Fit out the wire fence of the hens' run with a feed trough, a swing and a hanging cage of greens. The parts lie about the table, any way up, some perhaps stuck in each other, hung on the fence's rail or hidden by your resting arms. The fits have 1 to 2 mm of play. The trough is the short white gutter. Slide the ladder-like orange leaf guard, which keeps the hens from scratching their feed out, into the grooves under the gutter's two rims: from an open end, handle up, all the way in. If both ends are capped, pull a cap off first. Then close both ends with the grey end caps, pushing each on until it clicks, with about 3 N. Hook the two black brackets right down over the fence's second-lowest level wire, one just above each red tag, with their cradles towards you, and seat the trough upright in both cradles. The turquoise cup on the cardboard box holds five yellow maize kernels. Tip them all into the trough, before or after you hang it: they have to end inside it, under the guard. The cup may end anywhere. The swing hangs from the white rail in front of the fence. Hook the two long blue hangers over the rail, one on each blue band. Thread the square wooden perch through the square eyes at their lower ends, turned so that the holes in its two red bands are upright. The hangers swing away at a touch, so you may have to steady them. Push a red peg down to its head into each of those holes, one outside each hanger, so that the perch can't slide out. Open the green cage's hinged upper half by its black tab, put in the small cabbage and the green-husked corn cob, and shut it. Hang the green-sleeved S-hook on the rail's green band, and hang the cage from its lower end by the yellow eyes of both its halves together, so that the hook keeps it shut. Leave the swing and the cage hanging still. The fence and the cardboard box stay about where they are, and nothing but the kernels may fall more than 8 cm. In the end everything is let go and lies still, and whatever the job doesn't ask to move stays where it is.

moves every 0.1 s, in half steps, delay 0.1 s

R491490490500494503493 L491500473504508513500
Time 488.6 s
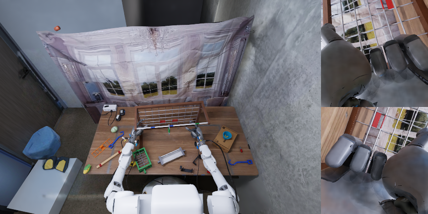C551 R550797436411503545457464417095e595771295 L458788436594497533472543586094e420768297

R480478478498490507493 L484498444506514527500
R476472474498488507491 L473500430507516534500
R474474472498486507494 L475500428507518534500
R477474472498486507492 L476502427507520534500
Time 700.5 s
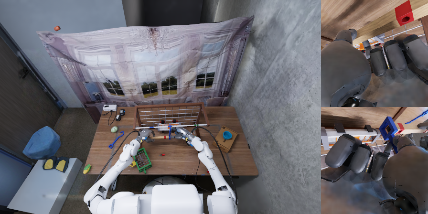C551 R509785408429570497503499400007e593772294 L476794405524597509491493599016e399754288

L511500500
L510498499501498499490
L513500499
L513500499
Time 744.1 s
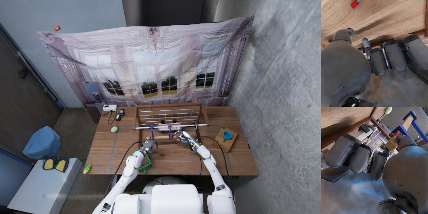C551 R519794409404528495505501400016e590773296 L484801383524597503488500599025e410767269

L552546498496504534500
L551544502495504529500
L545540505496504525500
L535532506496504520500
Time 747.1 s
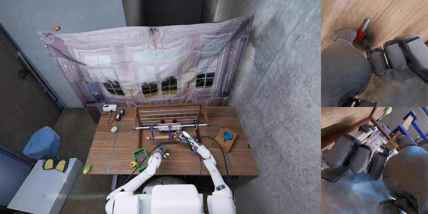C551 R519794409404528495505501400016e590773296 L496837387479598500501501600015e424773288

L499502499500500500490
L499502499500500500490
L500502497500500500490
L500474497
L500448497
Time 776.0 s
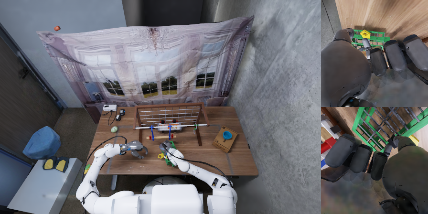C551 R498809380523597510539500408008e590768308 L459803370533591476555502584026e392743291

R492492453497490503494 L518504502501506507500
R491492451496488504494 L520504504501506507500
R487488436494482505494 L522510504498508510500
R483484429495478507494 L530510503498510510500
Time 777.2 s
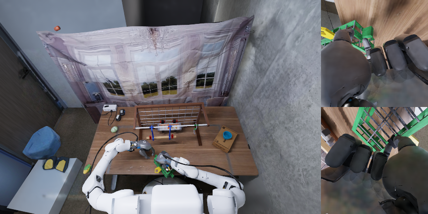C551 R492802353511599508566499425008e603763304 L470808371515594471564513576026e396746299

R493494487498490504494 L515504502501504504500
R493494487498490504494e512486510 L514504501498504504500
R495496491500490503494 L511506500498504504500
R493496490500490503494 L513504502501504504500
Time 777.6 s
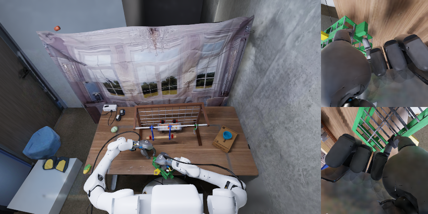C551 R491801350507599507571500429008e605761305 L472809371511595470566516574026e397747301

R492498488499490501494 L510504502
R497500494 L508500500
hold
hold
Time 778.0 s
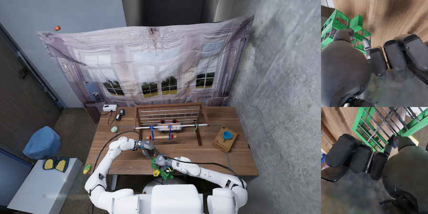C551 R490801348506600507574500433008e606760306 L474809371509595470566517573026e398748302

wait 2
L500516494499500501500
L500528492
L503532489
L503526489499498501500
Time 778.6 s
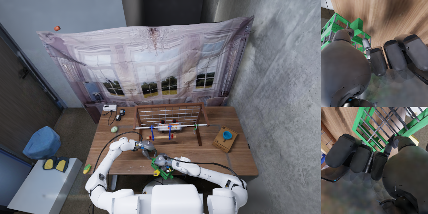C551 R490801348506600507575500433008e606760306 L474812370508595470566518573026e399748302

L502520490
L502516493
L500514494
L502516493
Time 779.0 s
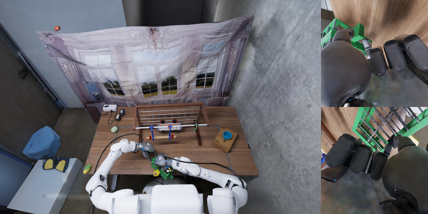C551 R490801348506600507575500433008e606760306 L474816369507595470566518573026e399749301

L502516493
L502514493
L502506496
L500502497
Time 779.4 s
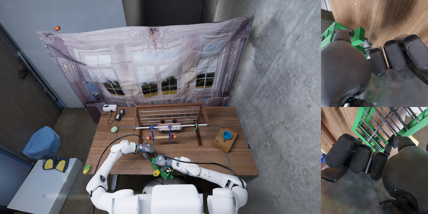C551 R490801348506600507575500433008e606760306 L474819368507595470566518573026e400750300

L501502499499500499473
L501502499499500499473
L500500500500500500490
L500500500500500500490
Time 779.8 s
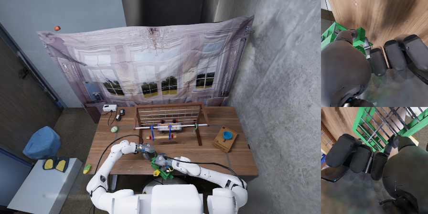C551 R490801348506600507575500433008e606760306 L474819368507595469566519573013e400751300

L500500500500500500490
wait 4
R505488506490500509494 L500502500503500497490
R512478513479500519494 L500504500506500495490
R517472525478502523494 L498504504506498495491
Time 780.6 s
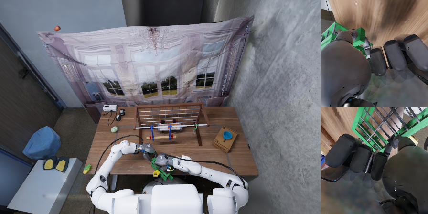C551 R490800348502600501575500434008e609758306 L475819367508595471566517573012e400751300

R519472526478502523494 L498504504507500493491
R520476528478502523494 L499506501507500493491
R523480528476502522494 L499508501506498495491
R523482528476502522494 L500508500506498495491
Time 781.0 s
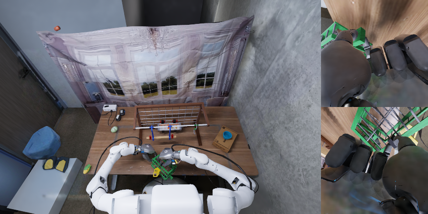C551 R493794352485597484575501433008e615752306 L475820368512596475567510574012e400751299

R524484529476500522494 L500508500506500495491
R524488529475500523494 L499510501506500495491
R524488532475502523494 L499508501506500495491
R526492531475502520494 L499508499506500495491
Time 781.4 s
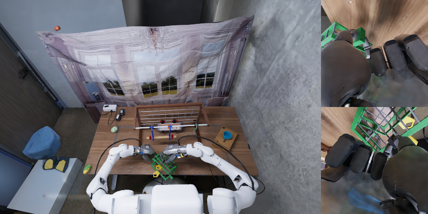C551 R498790356469589467575501434008e617749306 L475821368516596480567504574012e400752297

R524494532475502520494 L499508501506498495491
R526498534474502522494 L499510499506498495491
R526500531475502523494 L499510499506500495491
R526502531475502523494 L499508499506500495491
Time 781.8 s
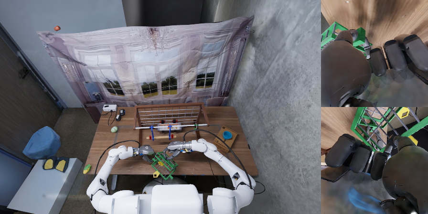C551 R502788362456576452575501433008e614751309 L475822369521597484567498574012e401753296

R526504531474500522494 L500508500506500495491
R524508529477500519494 L500508500504500496491
R519510526481502515494 L499508499504500496491
R516508520484502512494 L499506499
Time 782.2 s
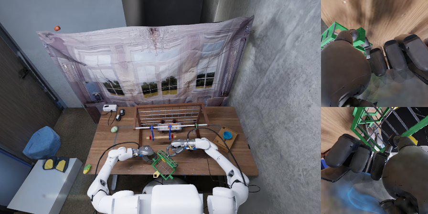C551 R507788367446559440575501434008e608754313 L475823369524596488567492574012e401754295

R509508513490502507494 L500504497
R508508512491502505494 L500504497501500499491
R509506513490500507494 L500504497503500497491
R511508515488500508494 L500504497503500497491
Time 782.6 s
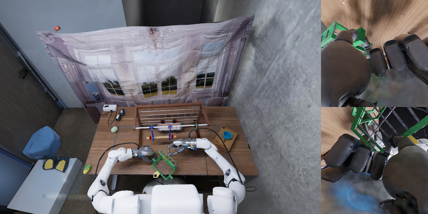C551 R509788369442550436574501433008e603756315 L475824369525596490566490574012e401755295

R511508515490502509494 L500504497503500497491e494494503
R511508512491502508494 Le494492505
R507506507494502503494
R503504506
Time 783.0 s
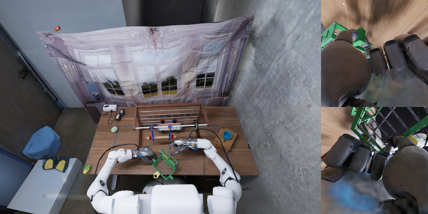C551 R510789371439543433574501433008e599758318 L475824369527596491566488574012e401754295

R503502506 L500500500501502499519
R501502504 L500500500501502499519
R503502503 L501500499500500500512
hold
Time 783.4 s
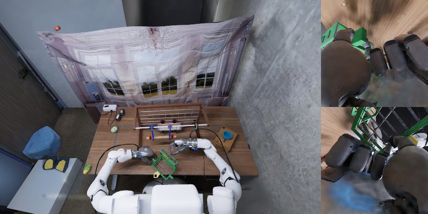C551 R511789371439542433574501433008e598758318 L475824369527596491566488574025e401754295

hold
hold
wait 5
L499474501
L499450501
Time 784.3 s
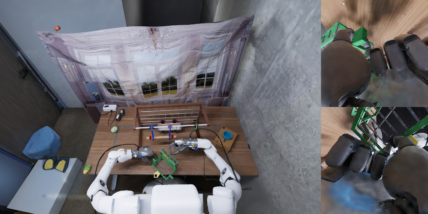C551 R511790371439542433574501433008e599758317 L475824369527596491566488574025e400754295

R508494485499504501494 L486440499501498501500
R517488471498508504494 L475446496500492503500
R521492464498508504494 L449468492498482504505
R520494468497508503494 L431486487497476506505
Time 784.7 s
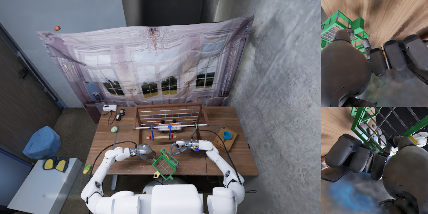C551 R513788369435541436571502430008e604758313 L472812369528596492562488577026e395748290

R517494477499508501494 L433496483497478506500
R518496484499508501494 L434496482497478506500
R519496485498508504494 L430496483496474504500
R519498488498508504494 L433500483495476507500
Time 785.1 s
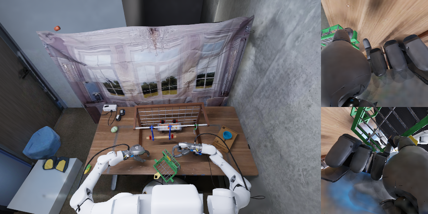C551 R516786365431539439566502425008e611756306 L459810368527596496548490587029e388739279

R520500495499510501494 L434504479495476507507
R521500499499510501494 L433502480496474504507e496480436
R521500499499508501494 L437508479494478505500e506512432
R520502504500508503494 L437502485496474501500
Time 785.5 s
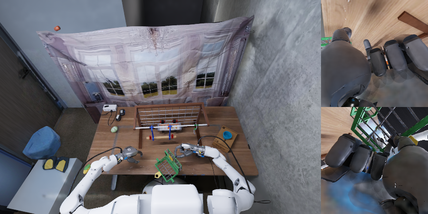C551 R521786365426537444561502421008e614755301 L446810366523597498532494595035e384729269

R522502509500510503494 L431498490497472503500
R522504512497510503494 L435500489496476504500
R523506517499510501494 L435502486497474503507e512512440
R523508519500510503494 L431500487497472503507e517516436
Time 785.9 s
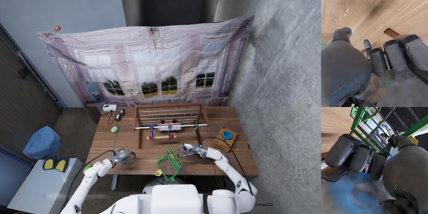C551 R524786366422535448556502417008e616755299 L433810364521598500515497599037e386730257

R523508519500508503494 L438500489497474503500
R520512519499508501494 L437498493497474503500
R519512523499508501494 L431500490497472503500
R517510522499508501494 L437502490497474503500
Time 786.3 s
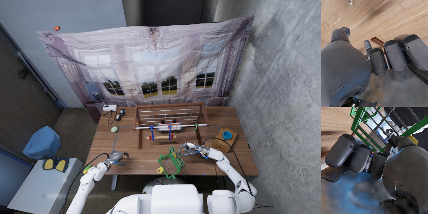C551 R529788370418533453551502414008e615756298 L420810362519598501497499600041e389732247

R516512523500506500494 L438502489497476503507
R516510526501506501494 L433502489497474503507
R515508525501506501494 L437502490497474503500
R515512525500506500494 L438502489497474503500
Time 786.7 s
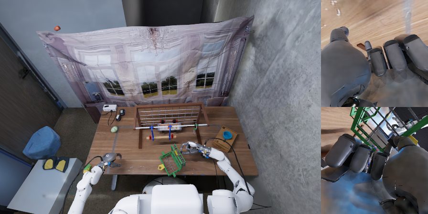C551 R532790375416532456547502412008e613757300 L406811361516599503479501598047e391733240

R513514526500506500494 L434500490497472503500
R512512525 L440502490497476503500
R510514523500504500494 L440500490497476503507
R512516527500506500494 L434500490497472503507
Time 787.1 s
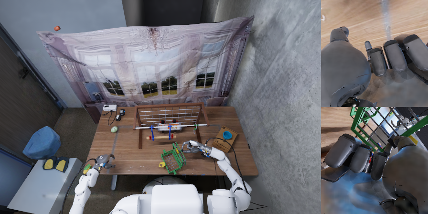C551 R534793379414532459544502410008e610759302 L394812359513599503462502592048e393733236

R509514524 L438500492497474503500
R508514520501502501494 L440502490497476503500
R508516520501504501494 L434500490498474504500
R506516516 L440500490499476501500
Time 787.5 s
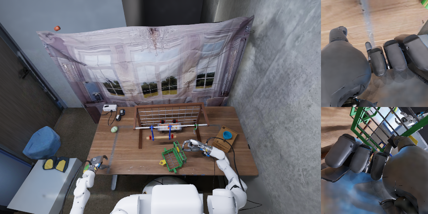C551 R536796384413531461541502409008e605761306 L380812357510599503445503584053e395734233

R504512510 L441500492499476501507
R501508504 L432498494498472504507
R500506503 L438498495498474504500
R501506501 L442496496499476501500
